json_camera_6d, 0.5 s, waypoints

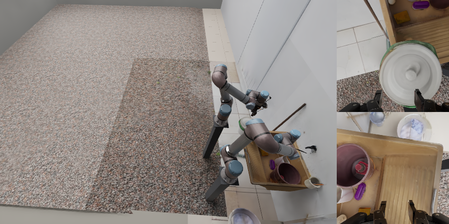R 1045 383 1631, 0 67 74, -100 6 -5, 38. L 911 15 1860, 0 60 80, -33 75 -57, 55. Camera 2095, 0 -61 -80
{"right": {"position": [1.045, 0.383, 1.631], "rotation": [0.074, 0.739, -0.670, -0.997, 0.055, -0.049], "gripper": 0.038}, "left": {"position": [0.911, 0.015, 1.860], "rotation": [0.945, 0.262, -0.194, -0.326, 0.754, -0.570], "gripper": 0.055}}

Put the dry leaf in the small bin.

{"right": {"position": [1.045, 0.383, 1.631], "rotation": [0.074, 0.738, -0.670, -0.997, 0.056, -0.049], "gripper": 0.038}, "left": {"position": [0.911, -0.009, 1.852], "rotation": [0.945, 0.261, -0.195, -0.326, 0.753, -0.571], "gripper": 0.055}}
